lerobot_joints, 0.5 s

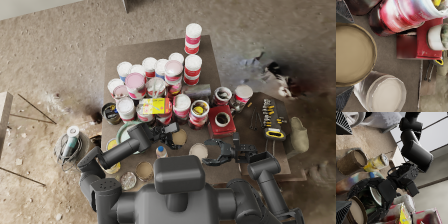R joints 32 -40 -14 -128 -37 28 65, 278 -133 291, 14 96 -25, 90 -22 -37, 108. L joints -37 34 -63 -109 20 48 -30, 396 -43 145, 13 -65 -75, -98 -17 -2, 104. Camera -44 13 1443, 43 1 -90, -2 -100 -2
{"right_j1.pos": 31.6, "right_j2.pos": -39.7, "right_j3.pos": -14.5, "right_j4.pos": -128.0, "right_j5.pos": -37.3, "right_j6.pos": 28.0, "right_j7.pos": 65.3, "right_grip.pos": 100, "left_j1.pos": -37.3, "left_j2.pos": 34.4, "left_j3.pos": -62.5, "left_j4.pos": -108.7, "left_j5.pos": 20.1, "left_j6.pos": 48.2, "left_j7.pos": -30.5, "left_grip.pos": 96}

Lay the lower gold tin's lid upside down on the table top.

{"right_j1.pos": 35.9, "right_j2.pos": -43.7, "right_j3.pos": -16.1, "right_j4.pos": -136.8, "right_j5.pos": -27.3, "right_j6.pos": 26.6, "right_j7.pos": 60.4, "right_grip.pos": 100, "left_j1.pos": -46.1, "left_j2.pos": 22.5, "left_j3.pos": -71.6, "left_j4.pos": -91.8, "left_j5.pos": 11.2, "left_j6.pos": 55.4, "left_j7.pos": -38.1, "left_grip.pos": 79}
